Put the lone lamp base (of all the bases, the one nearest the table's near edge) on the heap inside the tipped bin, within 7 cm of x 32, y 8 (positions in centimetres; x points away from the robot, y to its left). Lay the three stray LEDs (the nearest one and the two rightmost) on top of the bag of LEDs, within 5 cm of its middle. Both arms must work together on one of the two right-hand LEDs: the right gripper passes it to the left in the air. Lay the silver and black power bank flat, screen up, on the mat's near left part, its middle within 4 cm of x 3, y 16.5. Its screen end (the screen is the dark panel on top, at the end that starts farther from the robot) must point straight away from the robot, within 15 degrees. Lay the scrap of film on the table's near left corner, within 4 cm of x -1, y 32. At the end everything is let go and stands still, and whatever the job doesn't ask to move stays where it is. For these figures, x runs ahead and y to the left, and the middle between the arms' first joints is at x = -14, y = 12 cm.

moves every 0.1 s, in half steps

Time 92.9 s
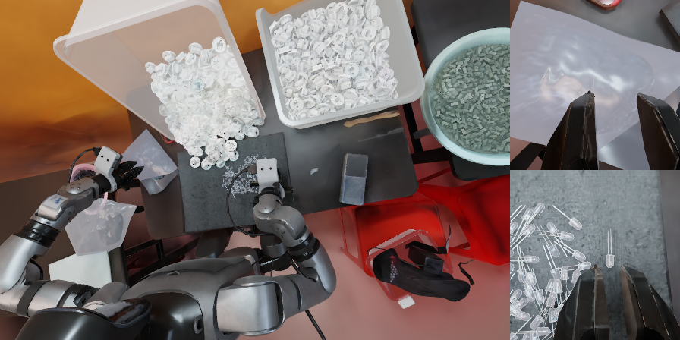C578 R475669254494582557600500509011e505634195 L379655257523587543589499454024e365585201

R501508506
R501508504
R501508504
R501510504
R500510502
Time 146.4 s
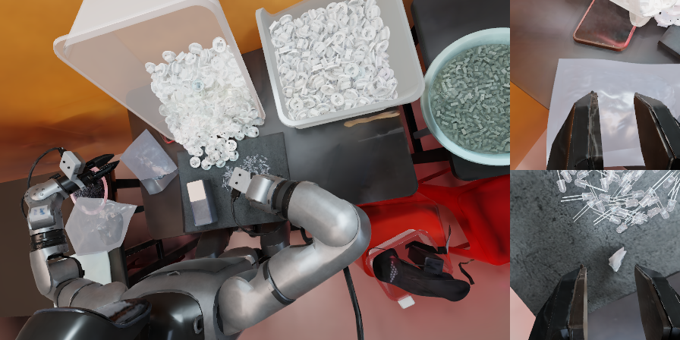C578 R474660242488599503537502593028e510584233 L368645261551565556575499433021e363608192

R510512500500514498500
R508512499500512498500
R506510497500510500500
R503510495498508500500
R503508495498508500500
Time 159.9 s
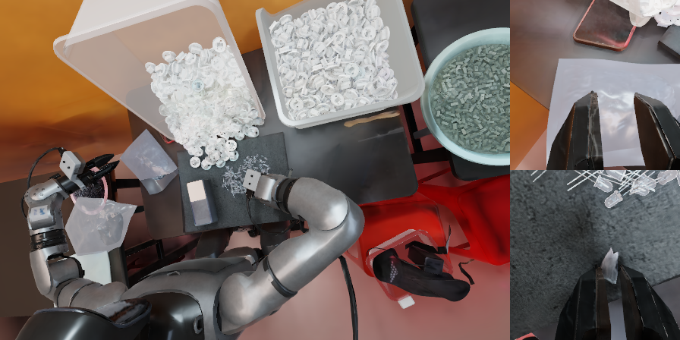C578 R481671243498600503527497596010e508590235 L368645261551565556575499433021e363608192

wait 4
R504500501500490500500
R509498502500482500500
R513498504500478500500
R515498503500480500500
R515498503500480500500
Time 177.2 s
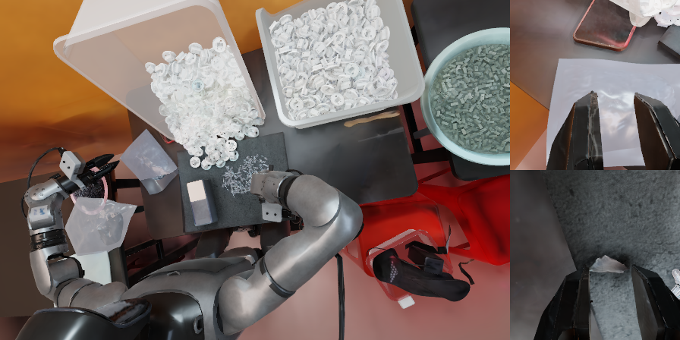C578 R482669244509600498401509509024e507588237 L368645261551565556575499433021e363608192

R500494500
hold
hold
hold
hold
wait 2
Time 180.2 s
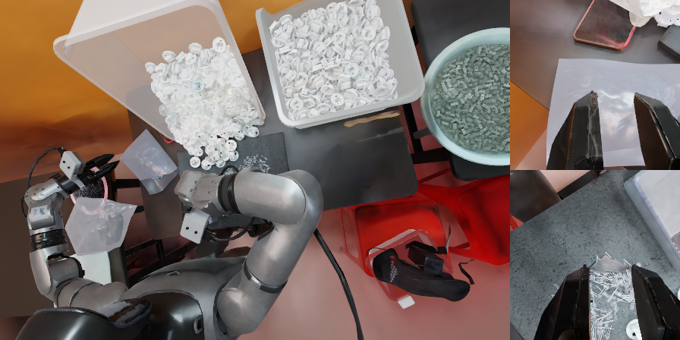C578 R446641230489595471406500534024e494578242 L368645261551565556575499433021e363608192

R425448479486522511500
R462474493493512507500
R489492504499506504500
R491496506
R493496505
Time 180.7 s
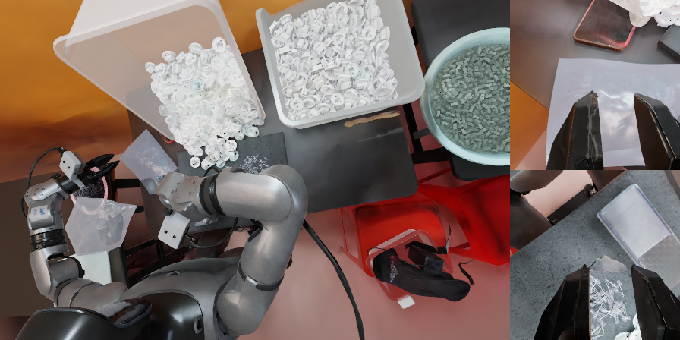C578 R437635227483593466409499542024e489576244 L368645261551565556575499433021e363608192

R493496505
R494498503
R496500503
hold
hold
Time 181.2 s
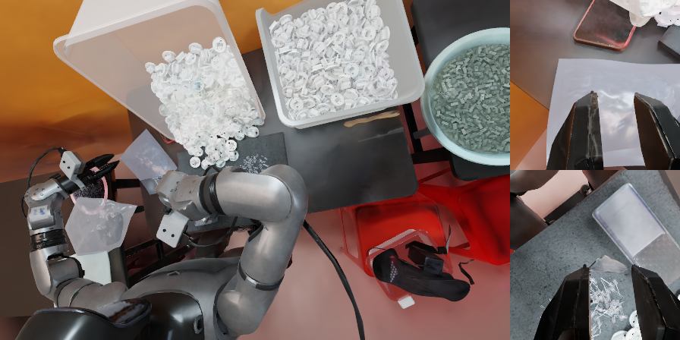C578 R436635227482592466410498543024e489576244 L368645261551565556575499433021e363608192

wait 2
R494502499498502500500e494502503
R478510500495506505500e485512509
R455524498489512508500e470526516
R430538497486520513500e457542520
R410548496483526517500e445556520
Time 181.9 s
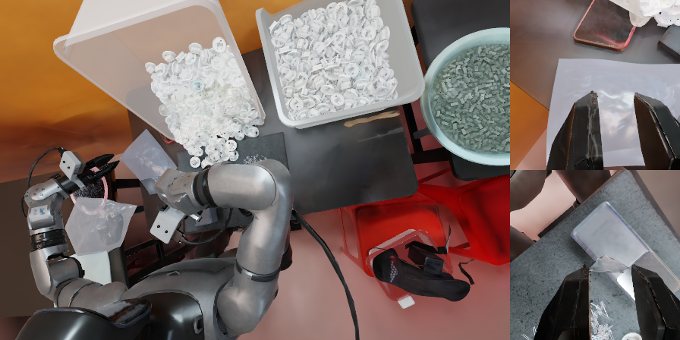C578 R428640226474589461413496549024e482582246 L368645261551565556575499433021e363608192

R397558495481534520500e440568517
R388564488479538520500e434578508
R389570482481542518500e431584499
R392572477483544515500e432588486
R402570473484546511500e436584475
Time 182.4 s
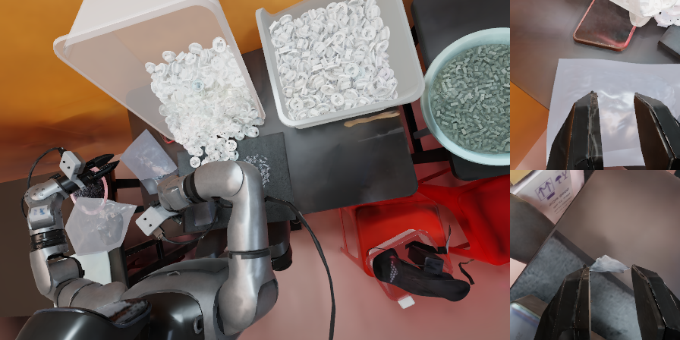C578 R404656220452577458431496572024e468600247 L368645261551565556575499433021e363608192

R410564466485542509500e443578466
R422554466489538506500e448566461
R439542467491532504500e458552461
R457530475494526501500e470536469
R472516483496516501500e482522479
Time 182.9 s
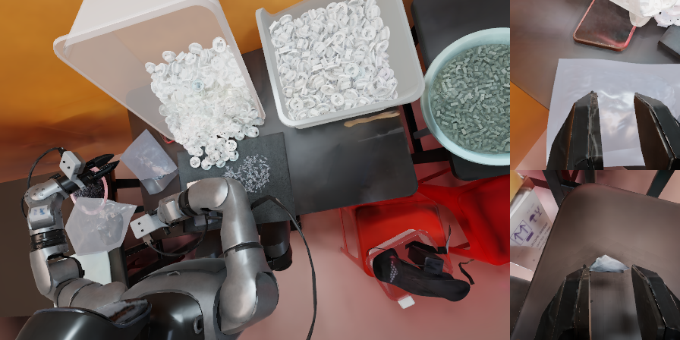C578 R389667213439572467452500588024e458614239 L368645261551565556575499433021e363608192

R488506490498508500500e492510489
R495498493
R499496492
R498494490
R498494490
R500494490
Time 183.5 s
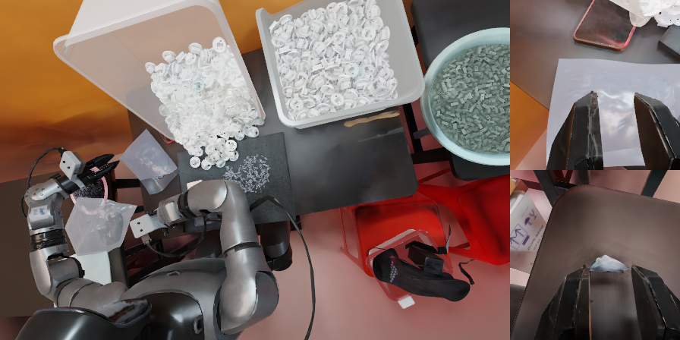C578 R388668213439572469455500589024e457615238 L368645261551565556575499433021e363608192

R500496490
R499496492
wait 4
R500508500
R500516500500498502500
R500522500
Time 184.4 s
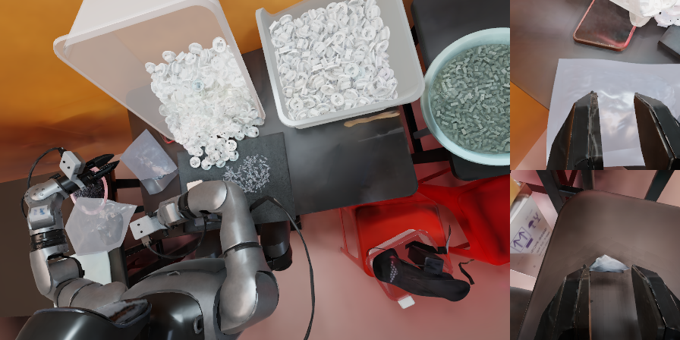C578 R388668211438571467454501589024e457615238 L368645261551565556575499433021e363608192

R502526502
R500526500
R502526502
R502518502500498500515
R502512502500498500515
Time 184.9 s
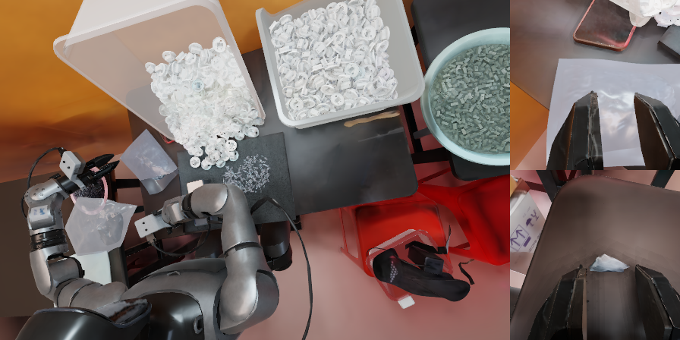C578 R388673212438571467454501589033e457618236 L368645261551565556575499433021e363608192

R502506500500498500510
R502504500
R502504500
R502504500
R502504502
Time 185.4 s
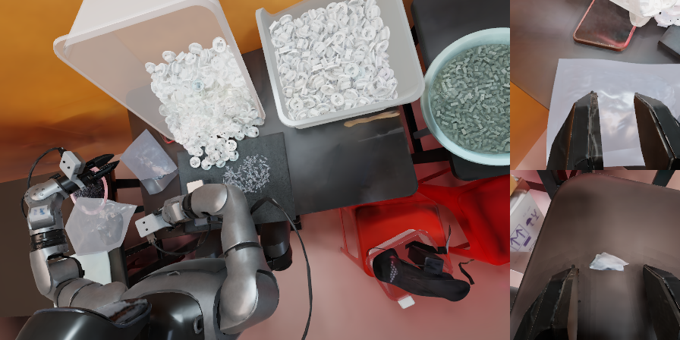C578 R388673212438571467453501589038e457617236 L368645261551565556575499433021e363608192

R506462501500500500510
R509422504500500500510
R517392505498500500506
R523388502
R518426499
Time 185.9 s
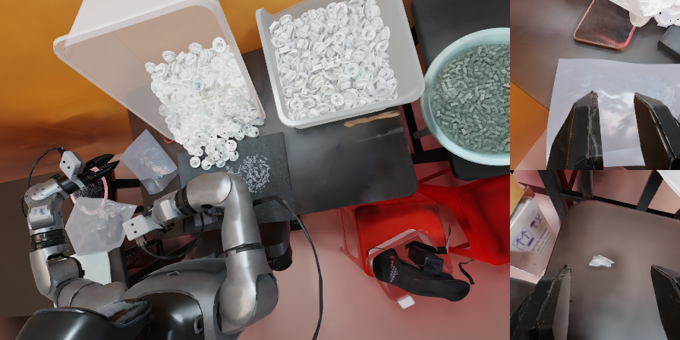C578 R391657214438571467453500588048e460609242 L368645261551565556575499433021e363608192

R507462495
R499488496
R498492500
R498494500
R496494501
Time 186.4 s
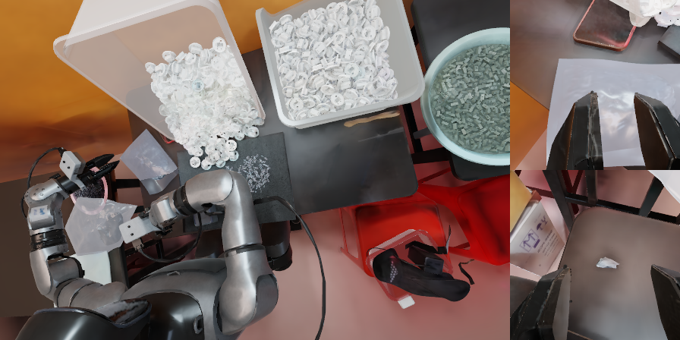C578 R392655213438571466453501588048e461608243 L368645261551565556575499433021e363608192

R498496502
hold
hold
hold
hold
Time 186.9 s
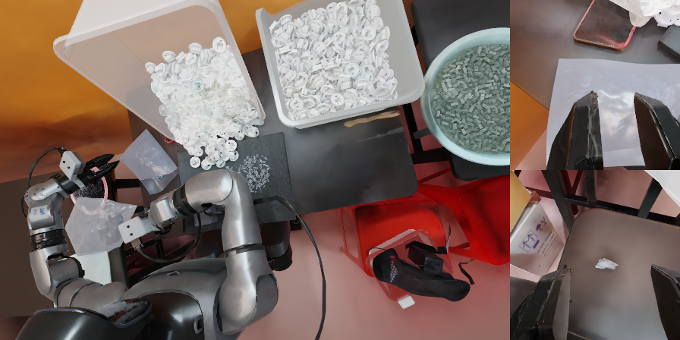C578 R391654213438571466453501588048e461607243 L368645261551565556575499433021e363608192

hold
hold
hold
hold
hold
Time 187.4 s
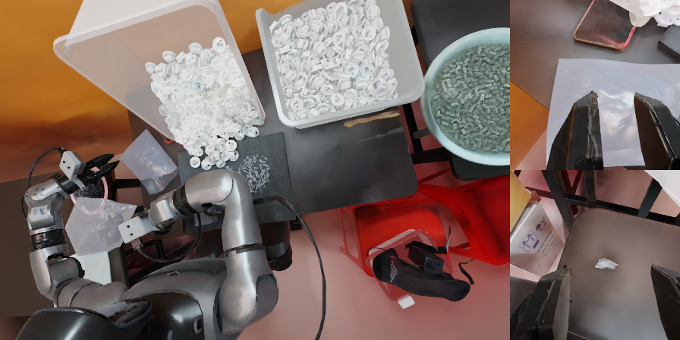C578 R391654213438571466453501588048e461607243 L368645261551565556575499433021e363608192

hold
hold
hold
hold
hold
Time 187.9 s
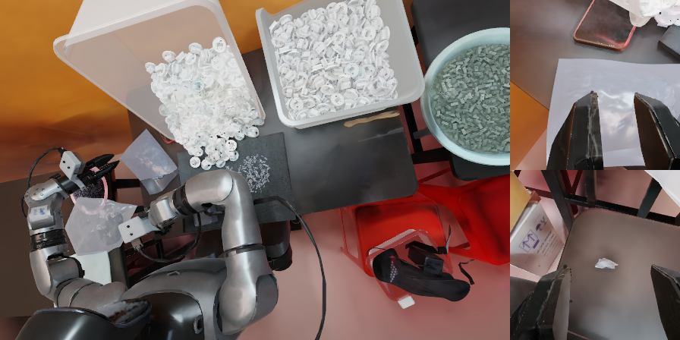C578 R391654213438571466453501588048e461607243 L368645261551565556575499433021e363608192

done
